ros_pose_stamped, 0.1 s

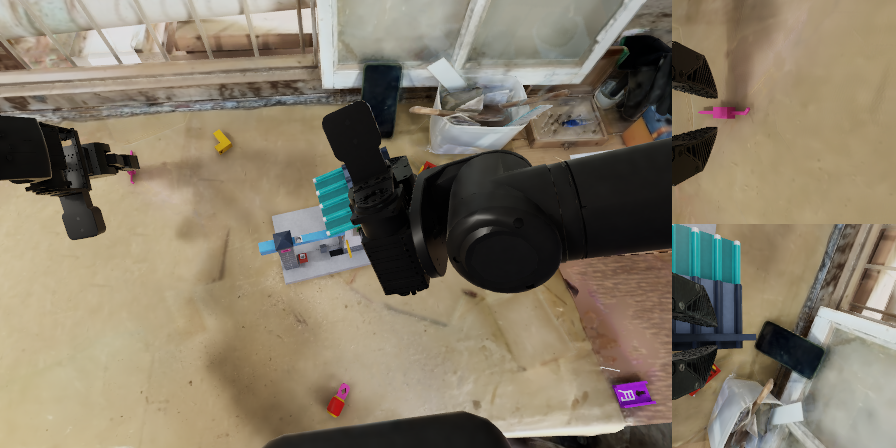R 466 -75 228, 74 -12 -67, 17 -92 34, 19. L 621 434 44, 49 6 -87, -13 99 -1, 29. Camera 164 16 718, 40 -3 -91, -7 -100 0
right_pose: {position: {x: 0.4660, y: -0.0752, z: 0.2278}, orientation: {x: 0.901, y: 0.148, z: 0.389, w: 0.128}}
right_gripper: {position: 0.0189}
left_pose: {position: {x: 0.6211, y: 0.4337, z: 0.0436}, orientation: {x: -0.066, y: 0.965, z: 0.015, w: 0.255}}
left_gripper: {position: 0.0285}

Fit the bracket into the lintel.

right_pose: {position: {x: 0.4660, y: -0.0752, z: 0.2278}, orientation: {x: 0.900, y: 0.147, z: 0.389, w: 0.128}}
left_pose: {position: {x: 0.6303, y: 0.4349, z: 0.0278}, orientation: {x: -0.068, y: 0.965, z: 0.015, w: 0.255}}
left_gripper: {position: 0.0287}
